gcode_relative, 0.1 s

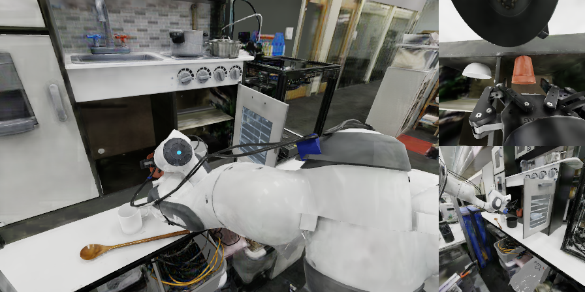R 750 248 85, 79 -22 -57, 27 96 -1, 87. Camera 100 539 540, 65 -59 -49, -66 -75 4

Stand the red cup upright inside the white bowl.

G91 G1 X3.8 Y-1.1 Z-2.5 A0.0 B0.0 C0.0 S87.8
